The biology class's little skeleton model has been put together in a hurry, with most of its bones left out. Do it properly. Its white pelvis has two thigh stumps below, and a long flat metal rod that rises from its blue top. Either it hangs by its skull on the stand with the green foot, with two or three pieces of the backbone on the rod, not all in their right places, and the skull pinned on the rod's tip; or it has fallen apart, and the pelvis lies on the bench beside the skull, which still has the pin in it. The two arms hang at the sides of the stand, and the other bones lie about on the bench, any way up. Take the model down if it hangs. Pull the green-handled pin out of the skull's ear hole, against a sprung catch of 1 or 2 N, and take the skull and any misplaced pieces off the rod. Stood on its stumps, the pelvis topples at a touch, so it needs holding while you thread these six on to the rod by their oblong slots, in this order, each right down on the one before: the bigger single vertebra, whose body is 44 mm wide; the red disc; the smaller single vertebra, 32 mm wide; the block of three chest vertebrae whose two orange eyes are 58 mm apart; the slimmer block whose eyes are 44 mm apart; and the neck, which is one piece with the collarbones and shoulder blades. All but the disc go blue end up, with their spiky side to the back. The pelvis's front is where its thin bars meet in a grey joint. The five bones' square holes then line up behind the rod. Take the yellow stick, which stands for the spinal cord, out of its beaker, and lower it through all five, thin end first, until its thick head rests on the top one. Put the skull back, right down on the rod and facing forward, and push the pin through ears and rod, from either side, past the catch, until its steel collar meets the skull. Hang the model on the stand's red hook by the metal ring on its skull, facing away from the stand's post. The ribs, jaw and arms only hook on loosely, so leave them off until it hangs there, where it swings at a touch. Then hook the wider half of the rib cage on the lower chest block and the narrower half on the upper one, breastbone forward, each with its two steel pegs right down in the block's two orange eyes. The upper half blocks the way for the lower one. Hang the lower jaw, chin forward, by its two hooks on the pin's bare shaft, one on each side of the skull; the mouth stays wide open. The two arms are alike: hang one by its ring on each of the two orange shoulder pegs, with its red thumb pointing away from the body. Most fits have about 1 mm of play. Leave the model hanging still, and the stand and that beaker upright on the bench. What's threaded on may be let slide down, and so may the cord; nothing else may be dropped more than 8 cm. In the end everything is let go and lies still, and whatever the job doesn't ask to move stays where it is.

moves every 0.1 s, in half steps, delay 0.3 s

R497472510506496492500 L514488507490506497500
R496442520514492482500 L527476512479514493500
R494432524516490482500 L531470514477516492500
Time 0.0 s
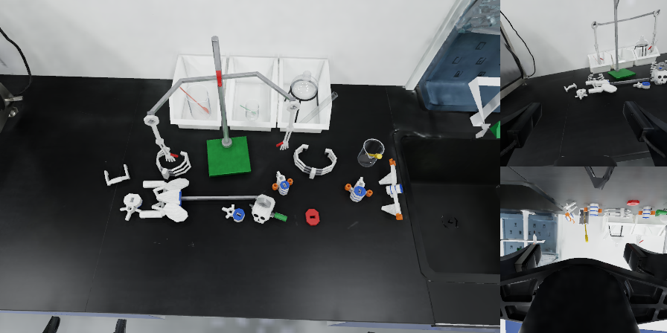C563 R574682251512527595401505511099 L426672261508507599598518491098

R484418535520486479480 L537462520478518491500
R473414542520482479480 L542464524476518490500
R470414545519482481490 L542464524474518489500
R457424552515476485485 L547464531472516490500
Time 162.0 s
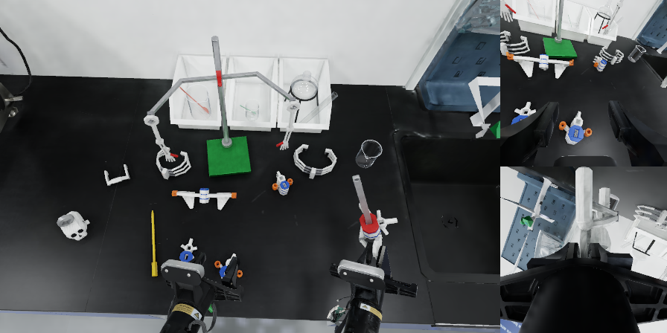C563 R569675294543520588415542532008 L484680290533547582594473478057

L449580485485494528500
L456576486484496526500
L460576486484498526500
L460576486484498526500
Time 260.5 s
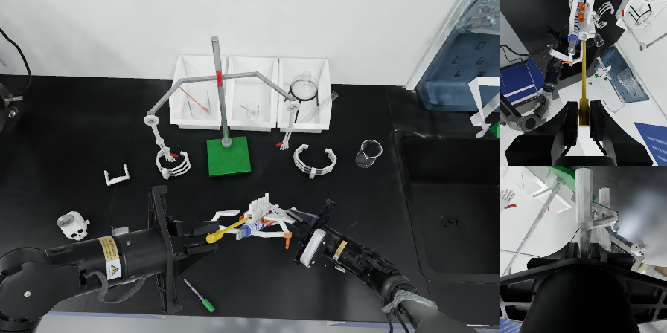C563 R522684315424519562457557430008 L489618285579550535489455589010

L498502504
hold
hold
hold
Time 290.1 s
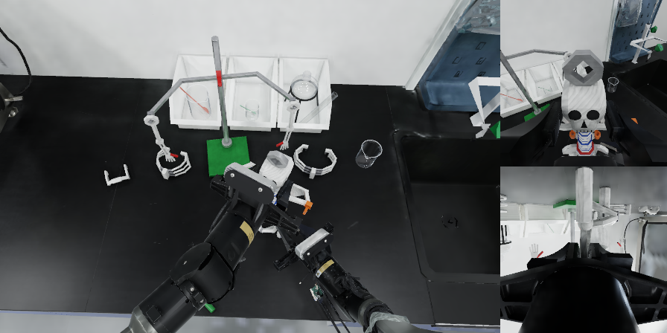C563 R521690313444520580418500443008 L513636317547535581586502449045

L501490498
L501490498
L501490498
L499490497
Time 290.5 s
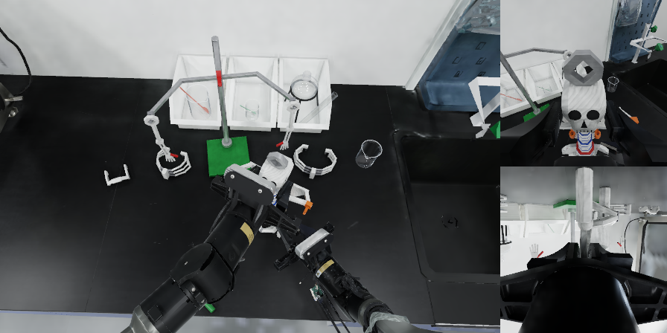C563 R521690313444520580418500443008 L513637317547535581586502449045

L501492498
L500492500
L500492500
L500492500
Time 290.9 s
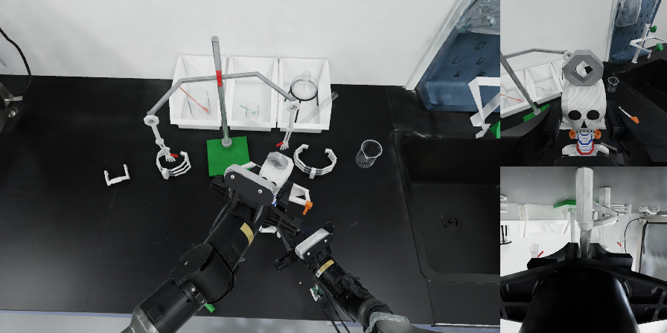C563 R521690313444520580418500443008 L513637317547535581586503449045

L500494500
L500494500
L500494500
L500494500
L501494498
L500494500
L500496500
L500496500
L500496500
L500496500
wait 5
L500498500500502500524
L500498500500502500524
L500498500500500500520
R501500503497502505492 L502514496
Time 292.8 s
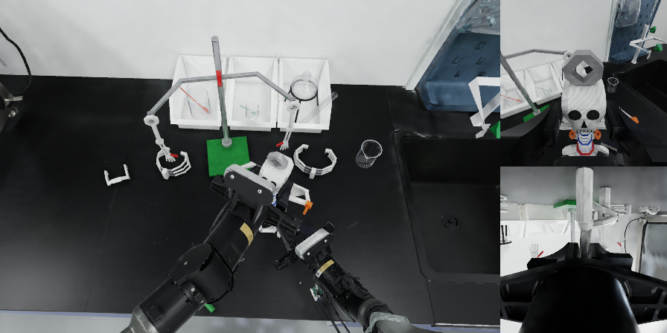C563 R521690313444520580418500443008 L513637317548534581586502448047

R503502504495504506492 L502524496494498503500
R503502504495504506492 L501524498494498503500
R502502501495502506492 L500522500495498504500
R502502501495502504492 L501520498495500504500
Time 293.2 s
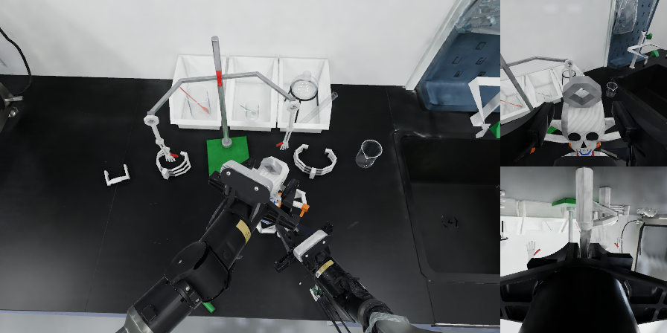C563 R520690313443520580419504441008 L512633318549531581585502448068

L503516499
L503512499
L503508499
L502506501
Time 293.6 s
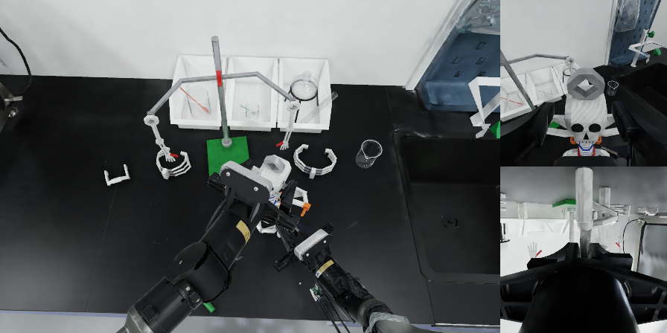C563 R521690313443520580418501442008 L512634318548532581586502449068

L502506501
hold
hold
hold
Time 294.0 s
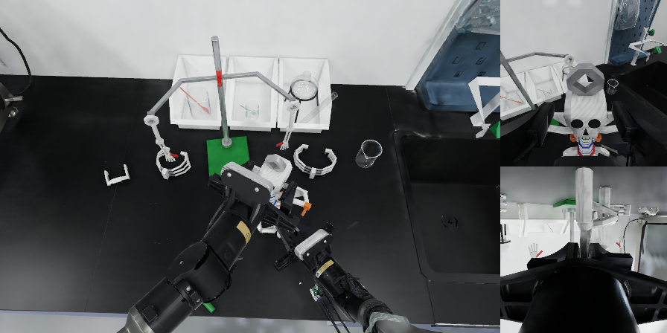C563 R521690313444520580418501442008 L512635317548533581586502448068

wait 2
L488490476
L476482451
L466494444489494494500
L459502449482488491500
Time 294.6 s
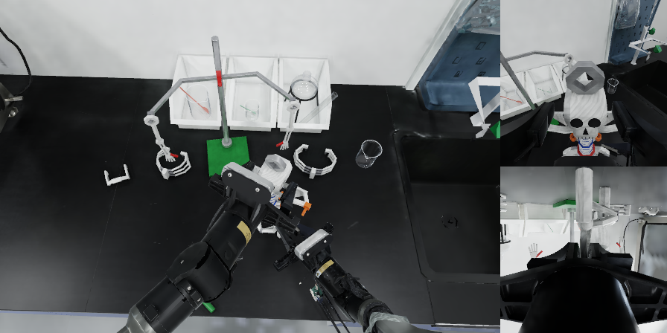C563 R521690313444520580418501442008 L512636317548534581586502448068

L460528465473482488492
L464554474464478488492
L468568479460474486491
L470572480459474488494
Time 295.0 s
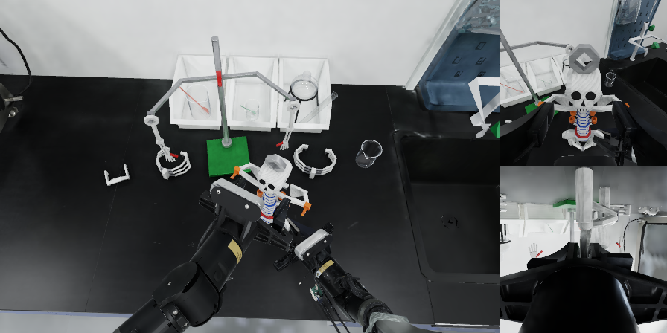C563 R521690313444520580418501442008 L507637309546539580587498451066

L471570478459472488493
L471570478461472488495
L470572475460470490494
L469574473462470491500
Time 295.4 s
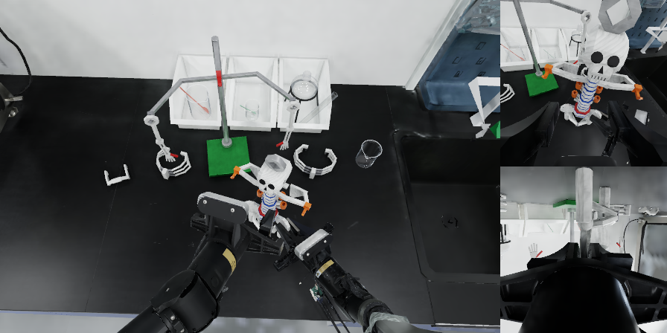C563 R521690313444520580418501442008 L502648305538553576592482466055

L469578468461470493494
L470580466460468495500
L469580464459468496494
L468580463460466499500
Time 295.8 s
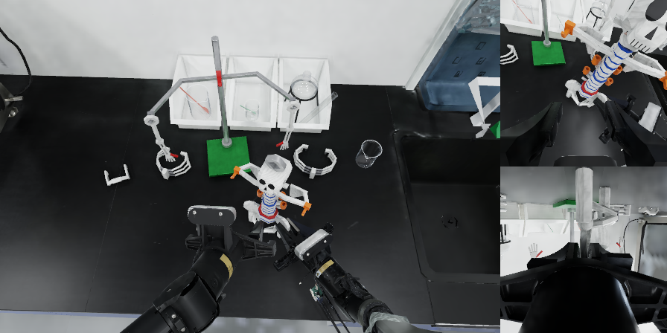C563 R521690313444520580418501442008 L498659301531566569595471486047

L468586458459466501495
L465588455458464503500
L463586451459464505500
L462584448458464507500
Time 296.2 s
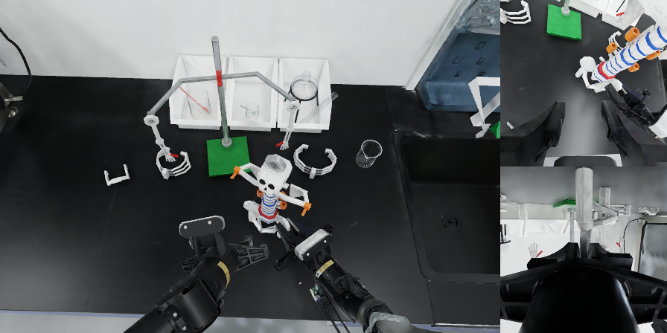C563 R521690313444520580418501442008 L494667295524576560594466505041

L461582446457464509500
L459582440459462510500
L457582436458462512500
L455578436459462514500
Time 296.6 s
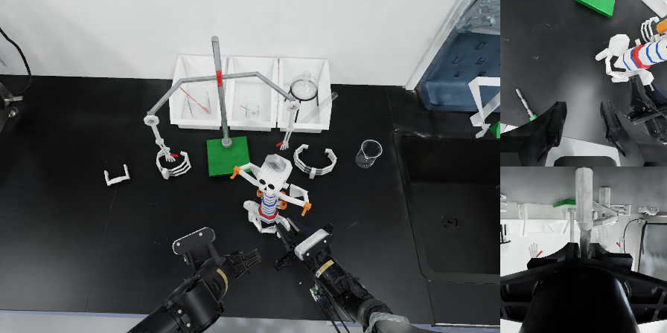C563 R521690313444520580418501442008 L490679288515588545590469532038

L463560449467472515500
L463554454469476515500
L462552455471476516500
L462552453471476516500
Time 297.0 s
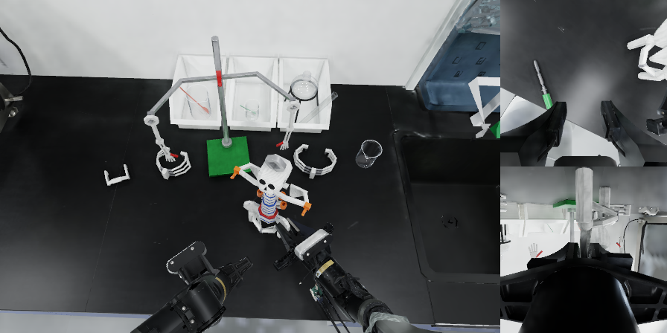C563 R521690313444520580418501442008 L486687280507595531582477552038

L460550456473478517500
L464540465478484516500
L467536469481488515500
L467536469481488515500
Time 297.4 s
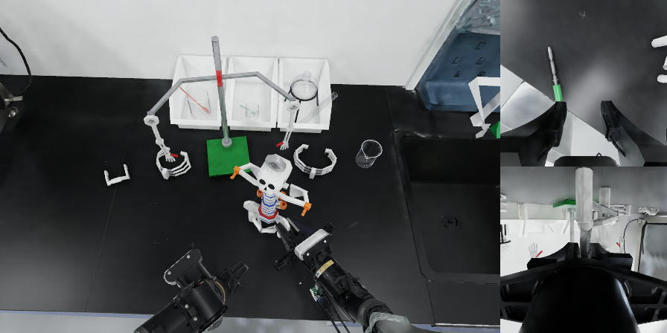C563 R521690313444520580418501442008 L484692275503597523577483562038

L465538468480488517500
L465538468480488517500
L464538470480488517500
L464538470480486517500
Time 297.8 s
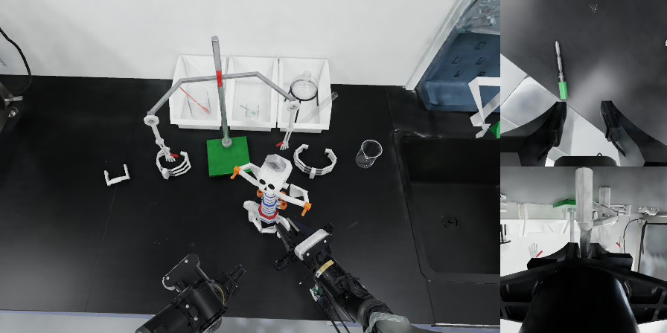C563 R521690313444520580418501442008 L483694274502598520575485565038

L466534471482488518500
L468530474483490516500
L468526474484492517500
L469524477485494515500
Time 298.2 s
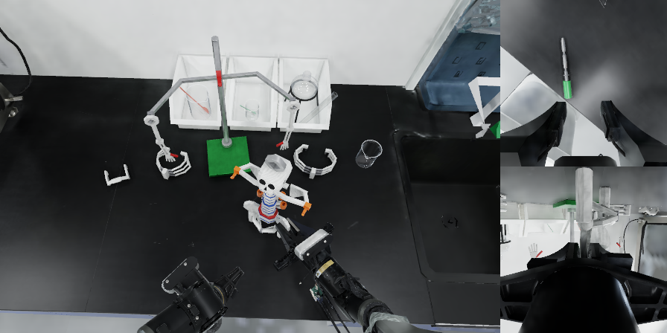C563 R521690313444520580418501442008 L482696272500599517573488567038

L469524477485494515500
L469524477485494515500
L474518480486494513500
L482510486491496509500
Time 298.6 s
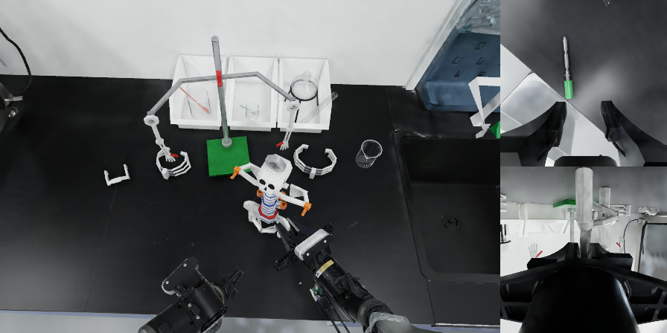C563 R521690313444520580418501442008 L482697271499599516572490568038

L490504493495498504500
L495502497
hold
hold
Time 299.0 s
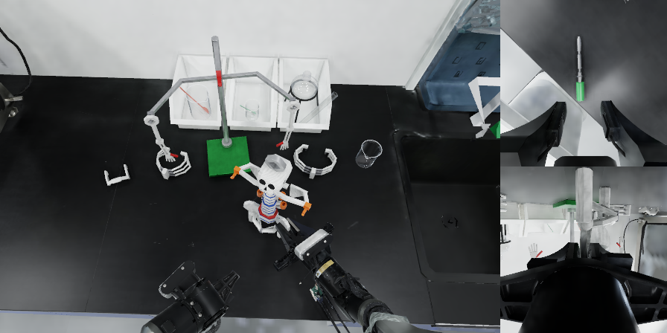C563 R521690313444520580418501442008 L479699269493599511571497570038

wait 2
L498520499
L497538501
L498544504500498500500
L502534505
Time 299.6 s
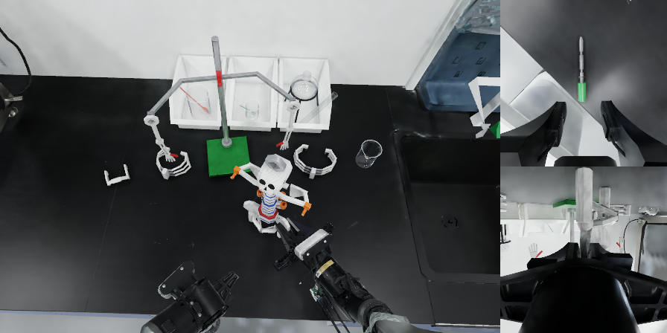C563 R521690313444520580418501442008 L478700269492599510571499570038

L503526506
L505522507
L505522507
L503520508
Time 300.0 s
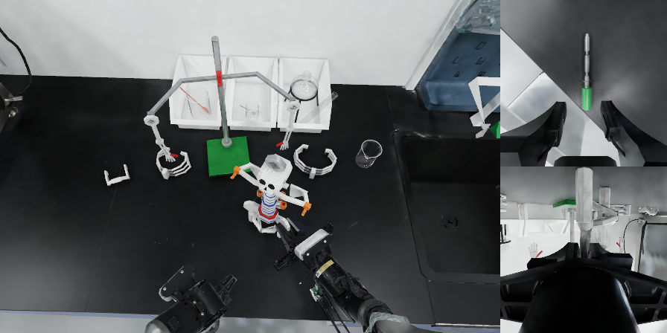C563 R521690313444520580418501442008 L477706268491599508570501571038

L503518508
L503512508
L503512506
L503514508
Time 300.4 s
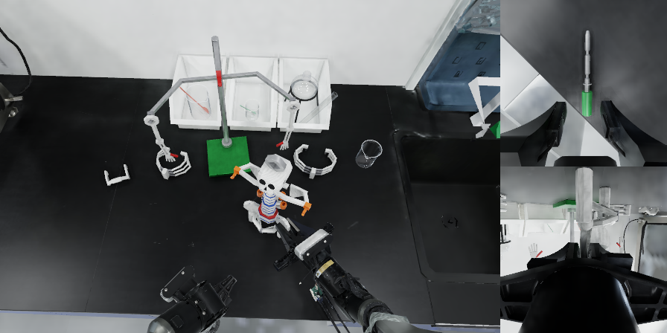C563 R521690313444520580418501442008 L477709268491599508570501572038

L503510506
L503506506
L503502506
L503502506503502499463
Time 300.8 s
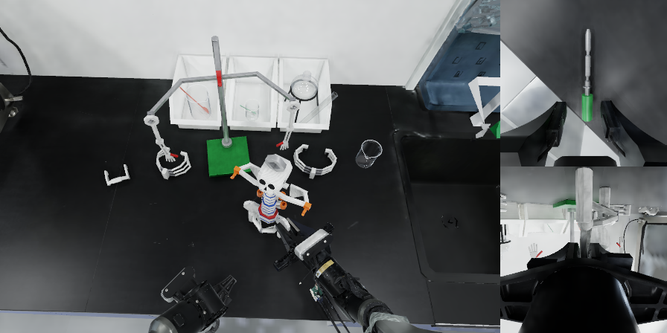C563 R521690313444520580418501442008 L477712268491599508570501572038

L503502506503502499463
L502502505503502499478
L502502505503502499489
L502502505503502499490
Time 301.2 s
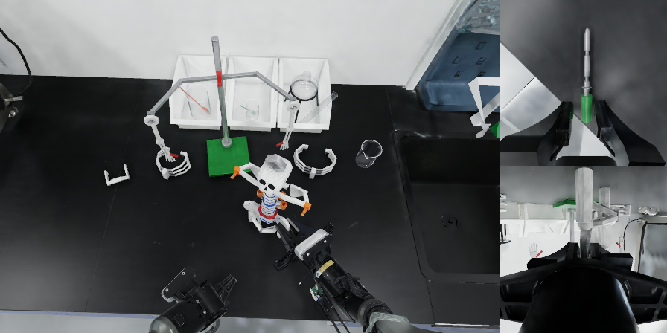C563 R521690313444520580418501442008 L477712268492599508570500572017

L501502503503502499490
hold
hold
hold
